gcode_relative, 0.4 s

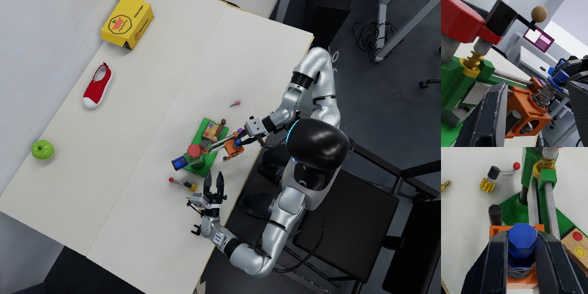R 220 19 200, 53 69 -49, 81 -59 4, 16. L 240 156 203, 41 -90 13, -76 -26 59, 39. Camera 156 274 1159, 11 -21 -97, -88 -47 0

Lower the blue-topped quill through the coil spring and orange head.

T1 G91 G1 X-1.3 Y-0.1 Z-1.7 A-0.3 B-0.4 C0.5 S40.3
T2 G91 G1 X0.0 Y0.0 Z0.0 A0.0 B0.0 C0.0 S40.1
